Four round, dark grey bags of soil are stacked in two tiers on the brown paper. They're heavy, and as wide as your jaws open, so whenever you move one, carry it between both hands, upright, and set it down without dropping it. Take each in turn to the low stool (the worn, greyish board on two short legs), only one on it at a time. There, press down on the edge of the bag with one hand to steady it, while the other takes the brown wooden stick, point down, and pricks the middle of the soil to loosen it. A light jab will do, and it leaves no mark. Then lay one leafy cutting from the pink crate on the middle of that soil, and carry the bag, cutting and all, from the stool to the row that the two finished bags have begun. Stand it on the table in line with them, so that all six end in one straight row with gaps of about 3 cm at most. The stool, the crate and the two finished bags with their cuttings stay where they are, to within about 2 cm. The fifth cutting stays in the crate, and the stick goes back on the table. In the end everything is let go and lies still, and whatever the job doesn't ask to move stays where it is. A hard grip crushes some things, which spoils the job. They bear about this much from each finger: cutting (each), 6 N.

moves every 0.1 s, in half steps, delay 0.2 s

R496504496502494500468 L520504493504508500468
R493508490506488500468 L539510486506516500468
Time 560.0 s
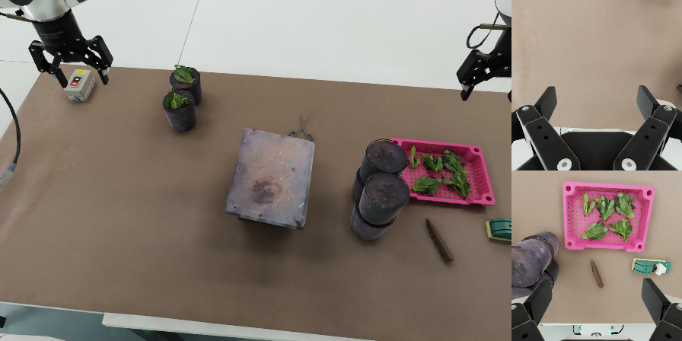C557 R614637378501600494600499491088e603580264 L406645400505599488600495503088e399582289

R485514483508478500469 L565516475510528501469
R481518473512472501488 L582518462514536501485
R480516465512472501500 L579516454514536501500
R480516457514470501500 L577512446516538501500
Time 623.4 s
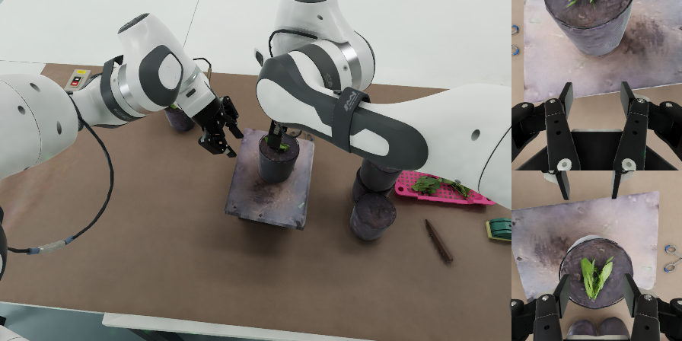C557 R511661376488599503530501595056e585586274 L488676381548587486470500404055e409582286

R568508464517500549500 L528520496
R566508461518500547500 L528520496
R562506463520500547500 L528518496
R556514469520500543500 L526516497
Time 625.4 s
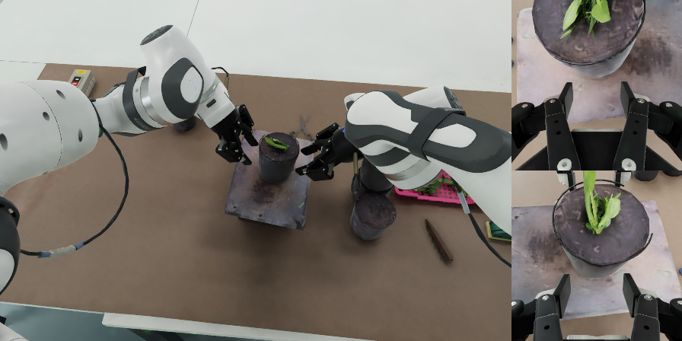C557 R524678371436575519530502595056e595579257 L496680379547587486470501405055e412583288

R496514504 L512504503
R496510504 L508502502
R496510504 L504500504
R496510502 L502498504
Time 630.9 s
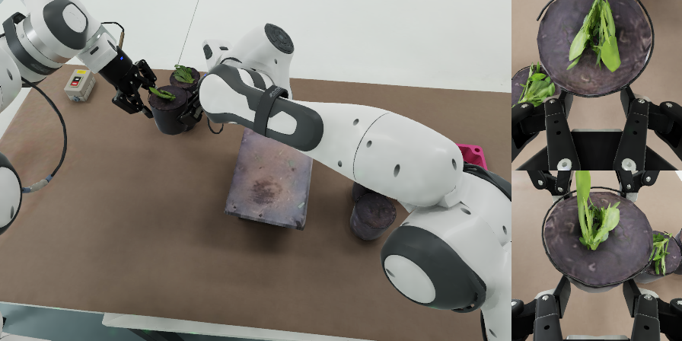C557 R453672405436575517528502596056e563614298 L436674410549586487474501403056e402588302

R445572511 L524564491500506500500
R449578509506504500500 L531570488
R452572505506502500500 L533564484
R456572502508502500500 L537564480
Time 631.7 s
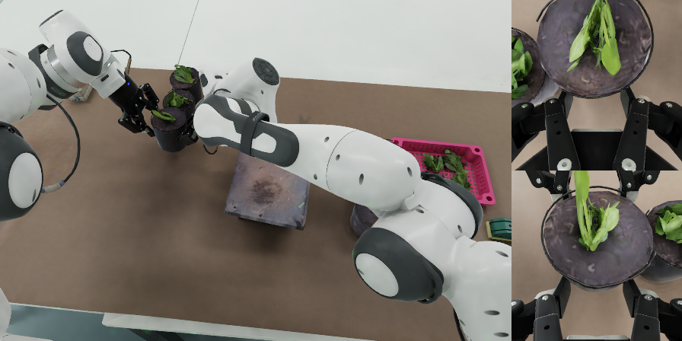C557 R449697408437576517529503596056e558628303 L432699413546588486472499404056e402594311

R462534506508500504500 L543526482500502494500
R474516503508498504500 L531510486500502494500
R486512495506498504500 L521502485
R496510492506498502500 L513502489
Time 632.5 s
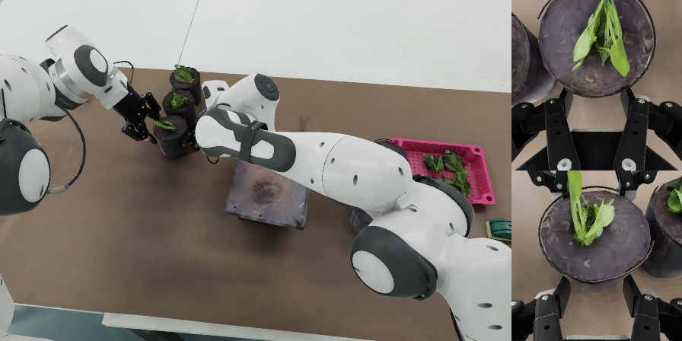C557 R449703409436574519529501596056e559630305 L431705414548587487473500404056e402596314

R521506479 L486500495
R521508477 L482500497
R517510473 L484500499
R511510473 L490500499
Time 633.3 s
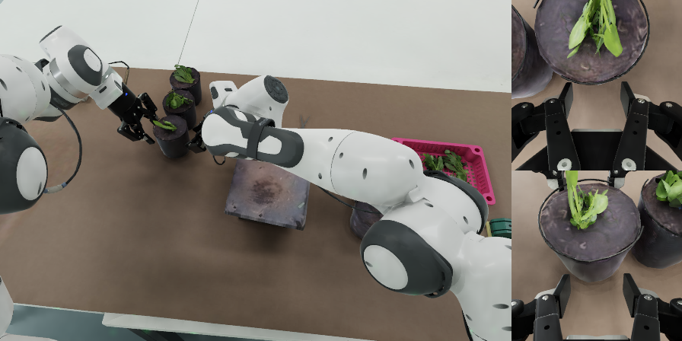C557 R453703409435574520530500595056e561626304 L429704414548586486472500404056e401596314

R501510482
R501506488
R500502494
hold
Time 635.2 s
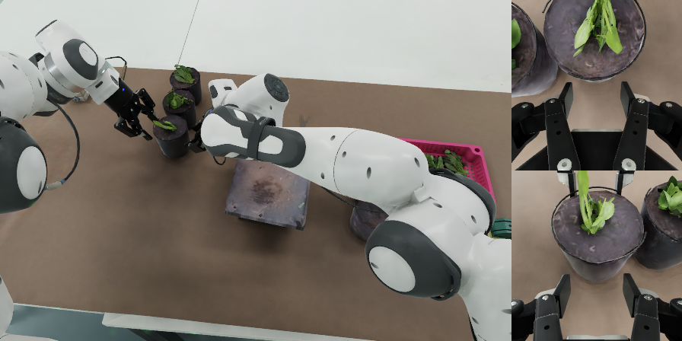C557 R453697407436574521529498596056e562622302 L427700415549586485471501404056e401596314

R568370466490498491500 L497366484498494506500
R596398459493500490500 L517372477498494508500
R615444454493500488500 L540408468498494508500
R621476448491500487500 L558444463500494508500
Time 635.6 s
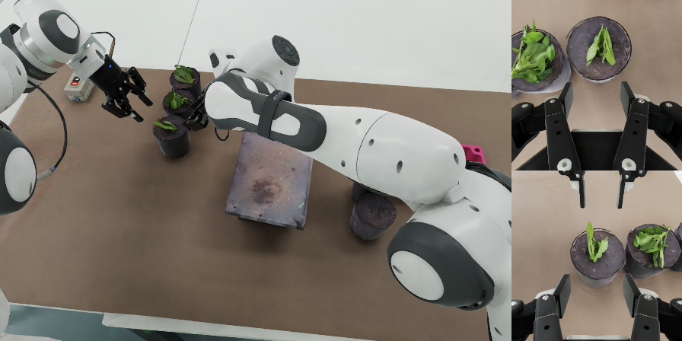C557 R457674406435574519527498596056e567611297 L426682417551585485470501404056e400594310

R617492444493498490500 L570472460498494508500
R585500450494496494500 L552492461498496508500
R579498448494496496500 L552500459500494508500
R579494448494496496500 L552502459502494508500
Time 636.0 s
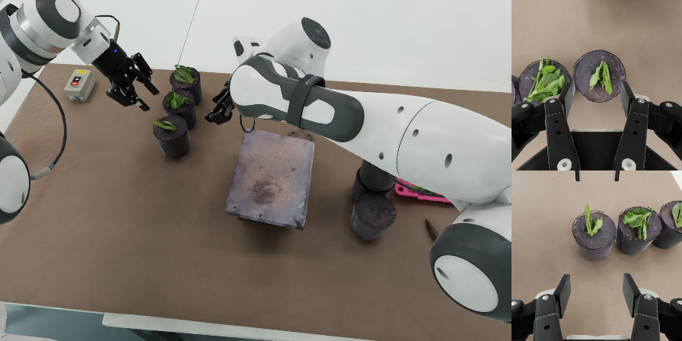C557 R475667402439577519528499596056e575599290 L436671414551585485471500404056e401591306

R587490447494494496500 L562502455502492506500
R571488452496494498500 L548500459504492506500
R575486450496494498500 L552498457504492506500
R577484448496494498500 L556498455504492506500
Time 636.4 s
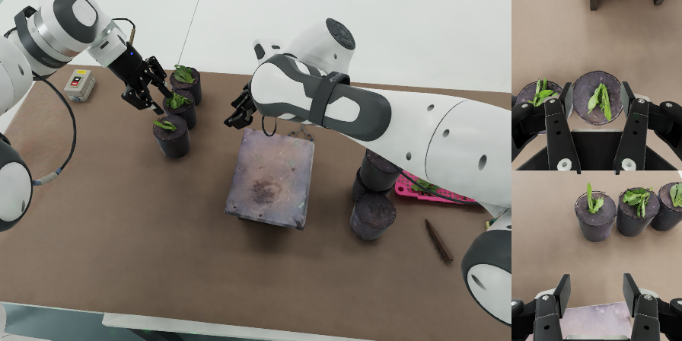C557 R486667398441579518528499596056e581593285 L445672411550585484471499404056e403590304

R585484444496494498500 L565498453502490506500
R569486454496496498500 L550498459502492506500
R573486452496496498500 L552498459504492504500
R575486450496496498500 L556498459504492504500
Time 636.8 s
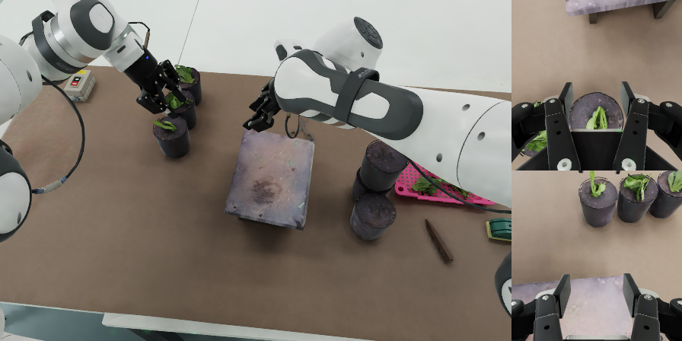C557 R496665395442579517527499596056e585589280 L453672408550585484471499404056e405588302

R585486448496494498500 L564498455504490504500
R568488456496496498500 L552498461504490504500
R575484454 L554498459504490504500
R577484454496496498500 L556498457504490504500
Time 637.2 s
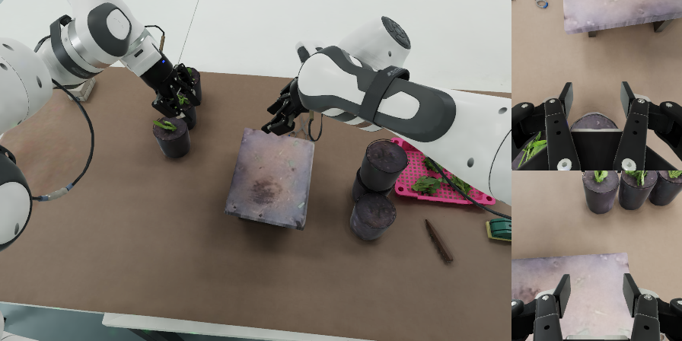C557 R507664390443580516526499597056e589585273 L462672405549586484472499404056e406587300

R587484451496494498500 L564496455502490502500
R570486458 L550496461504492502500
R572484458 L552496461504492502500
R575484454498496498500 L556496459504490502500
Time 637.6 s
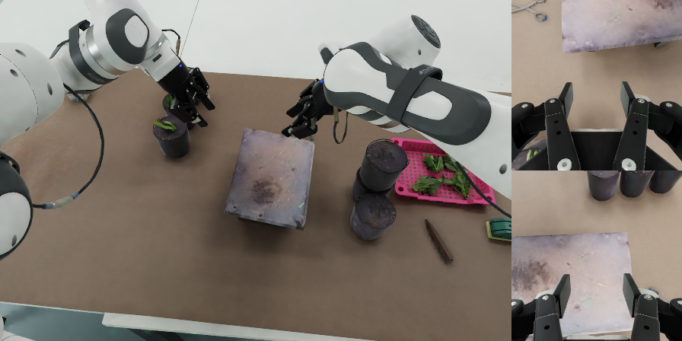C557 R519662386444581515525500597056e593582266 L472672401549586485473499404056e408587298

R585484452 L566496455502490502500
R566486457 L552496461502490502500
R570484458498496498500 L554496461504490502500
R574486456 L556496461504490502500
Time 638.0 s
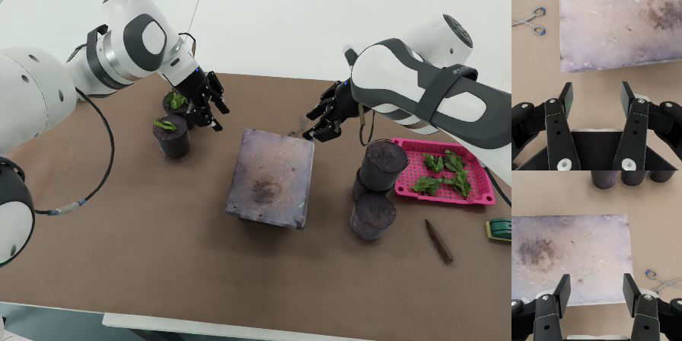C557 R531660382445582514525500597056e596580260 L482672397549586485473498404056e410587297

R584486456498496496500 L564496457504490502500
R570488462 L550496461504492500500
R574490462498496496500 L550496461504492502500
R578492460498494496500 L552498461504490502500
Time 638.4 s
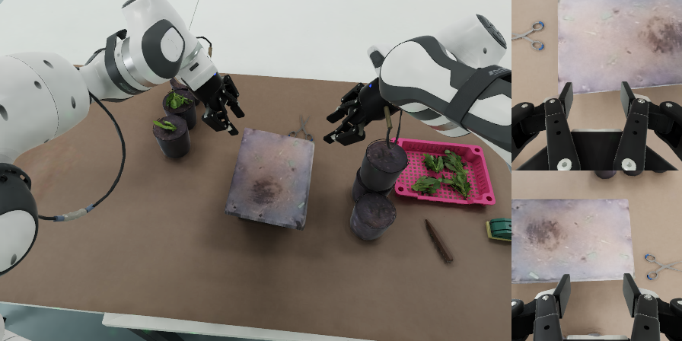C557 R541658378445582514524500597056e598579254 L491672394549586486474498403056e412587296

R590492461498494494500 L562498459504490502500
R574494466498496494500 L550498465504490502500
R578494466498496494500 L552500465504492502500
R582498464496494492500 L554502467504492502500
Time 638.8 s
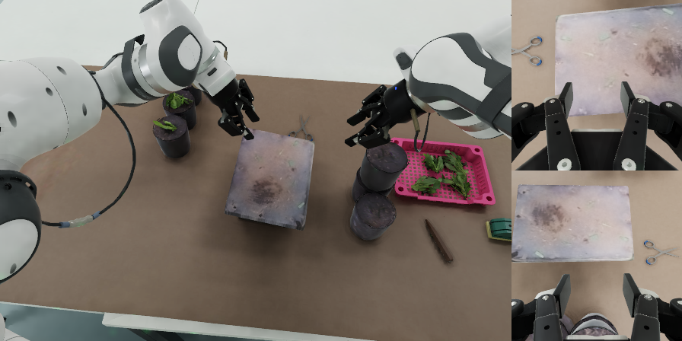C557 R552657375445582513524500597056e600578250 L500672390549586486475499403056e414587295

R594498463496494492500 L562504465504490502500
R578498468498494492500 L550506471504492502500
R580498468498496492500 L554510473504492502500
R584500466498496492500 L558512473504492504500
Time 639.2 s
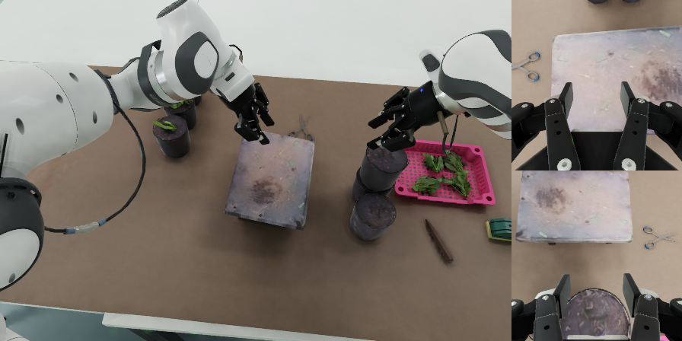C557 R562657373446583512523500597056e601578247 L508671386550586487476499403056e416587294

R594500463497494490500 L568514474504492504500
R578500468496494492500 L553512479504492504500
R574506470498496492500 L553512483504492504500
R566512471498496492500 L549508489504492504500
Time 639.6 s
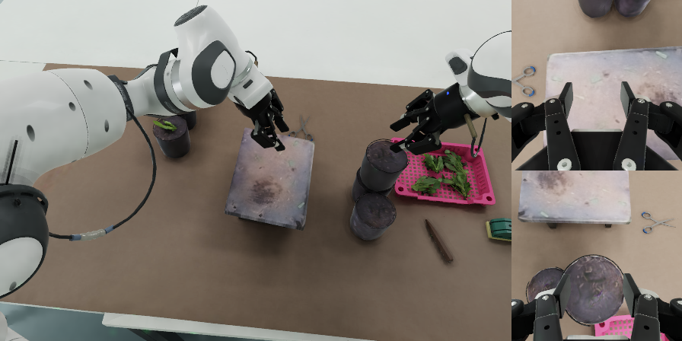C557 R575657370447584512522500598056e603577245 L518672381550585487477498403056e418587294

R564518471496496492500 L549506491504494504500
R558516471496494492500 L546506492506494504500
R552514473496494492500 L542504496506494504500
R535508478498496494500 L530504502506494504500
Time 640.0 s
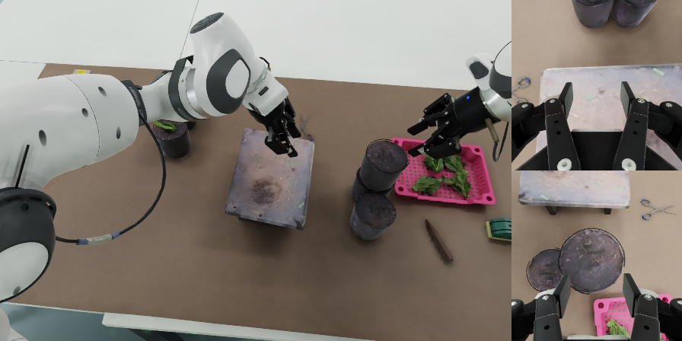C557 R583659369448585511521500598056e604577244 L524672378550586487478498402056e420588294

R525512479498496494500 L524504501506494502500
R517516481498496494500 L522502503506494502500
R515518483498496494500 L522502501504494502500
R517520485498496494500 L522502499504494504500
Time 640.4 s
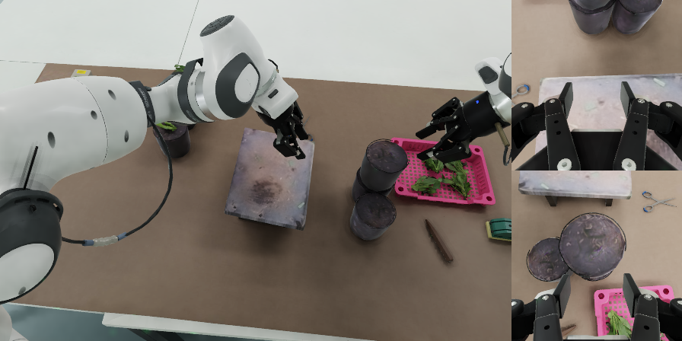C557 R587661368448585511521500598056e604577244 L527673378550586487478498402056e421588295

R519520489498498492500 L524502499504494504500
R519522491498498492500 L524502501506494504500
R518520493500498492500 L522502501506494502500
R516514495500498492500 L518502503506496502500
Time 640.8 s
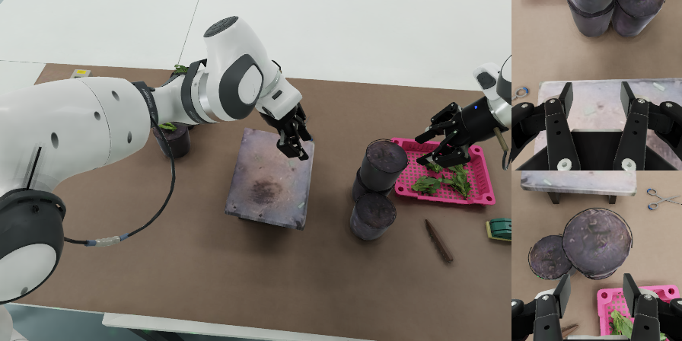C557 R587663366448585510520501598056e604577244 L529673377550586487479498402056e422589295

R516510497500498494500 L512502505506496502500
R514506497498498494500 L510502505504496502500
R514504497498498494500 L510502505504494502500
R514504497498498494500 L510502505504496502500
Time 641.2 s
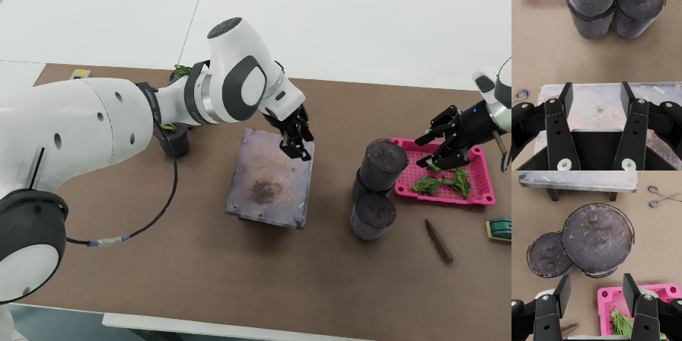C557 R587664366449585510520501598056e604577244 L530673376550586487479498402056e422589295

R512504497 L508502502504496502500
R506502498 L506500502
hold
hold
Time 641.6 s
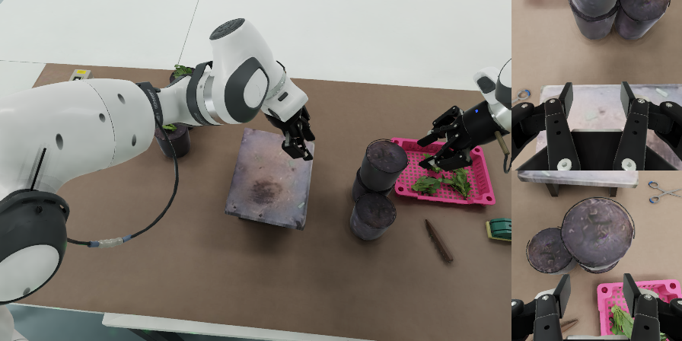C557 R589665366450586510520500598056e604577244 L531673377550586489480499402056e422589295

hold
hold
hold
hold
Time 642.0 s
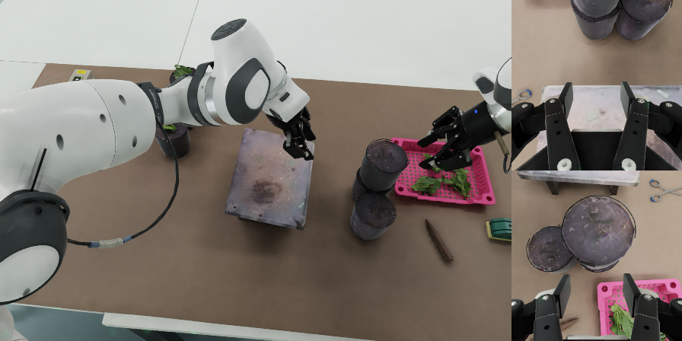C557 R589665366451587509519500598056e604577244 L531673377549586490481500402056e423589295

R500502500 L524502495
R500504500 L549504491
R498516502 L575512484
R496528502 L591518483
R496530502 L577520488
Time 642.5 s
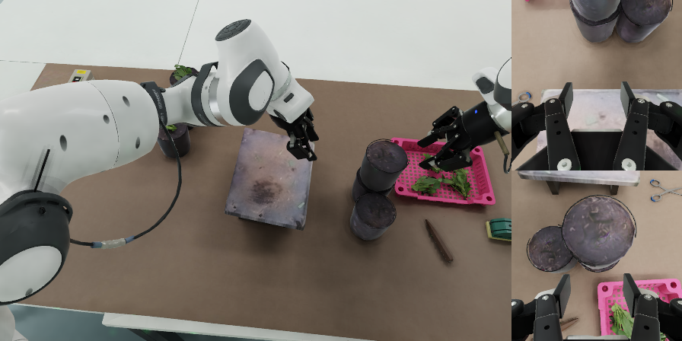C557 R589665366451587509519500598056e604577244 L534673376549587490481500402056e424590296

R494544504 L577524492
R490556505 L576528494
R490548505 L558520497
R484554507 L558520497
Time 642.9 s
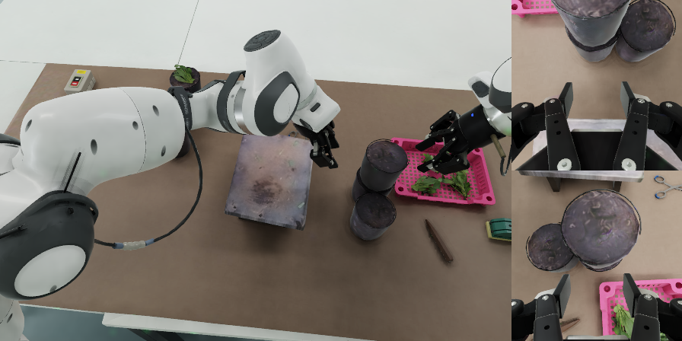C557 R589670365452587507519502598056e604578246 L548677373549587490481500402056e430594299

R477556509 L558522497
R469550510506502504500 L554518497
R465546512506502504500 L552516495
R459532512504502504500 L546510496
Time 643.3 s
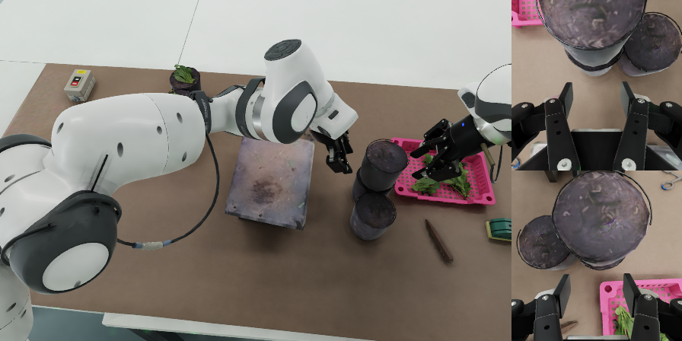C557 R588676365453588507518502598056e603578248 L555680372549587490481500402056e434598302

R457518512504502504500 L540504498
R453510514504504504500 L538500498
R449504515504504504500 L538498498
R449504515504506504500 L538498498
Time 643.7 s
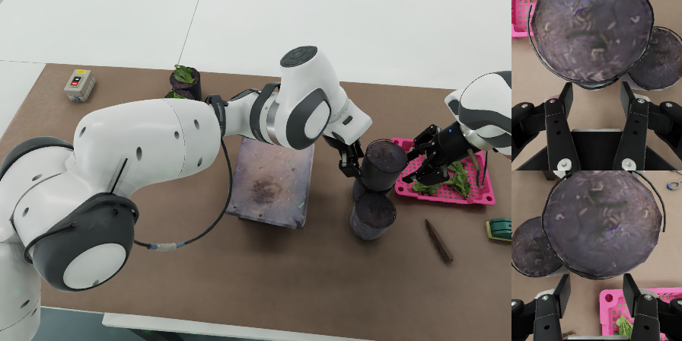C557 R584681366453588507517502599056e603578251 L562682370549587490481500402056e438602303

R443504513502506506500 L544496492
R443484509502506506500 L541476490
R446464505500504508500 L537456488
R436428505500504508500 L525422489
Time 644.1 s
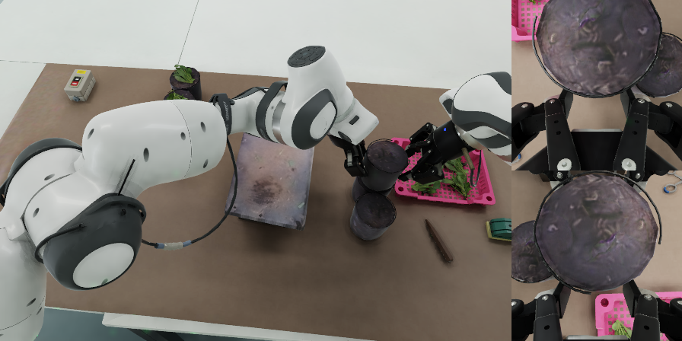C557 R583681368454588508517500598056e602578251 L564683371548588491481500402056e440603304

R426394504500504508500 L513388489
R398396503500504508500 L485390489498500494500
R372412499500502508500 L457404484498500494500
R350434496500502508500 L433426480498500494500
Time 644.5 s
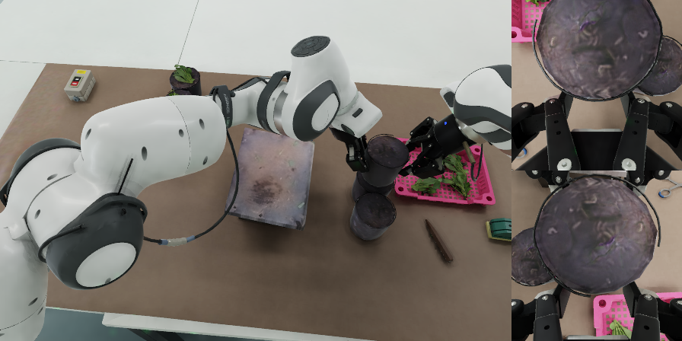C557 R582676369454588509518500598056e602578250 L563677373547588491481500402056e439603304

R364456491498500508500 L447446475498502492500
R362470491498500508500 L443458473499502490500
R358476490500500508500 L439464473499502488500
R350478492500500508500 L431466474497502486500
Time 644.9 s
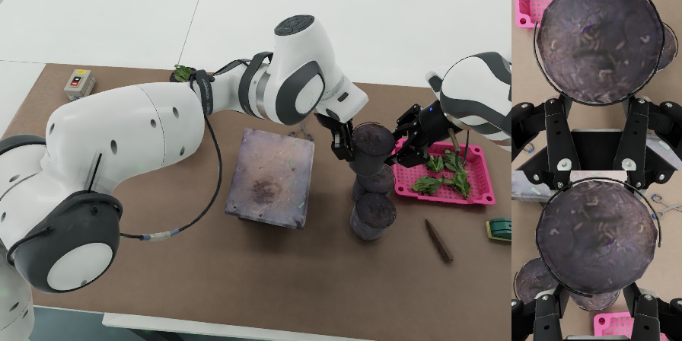C557 R569668370454588510519499598056e601578248 L552671374544590492482500402056e433597301

R364478493500500508500 L445466475497502486500
R362480495499500510500 L441466475499500486500
R358480496497500510500 L439464477499500484500
R350480498497500510500 L431464478499500484500
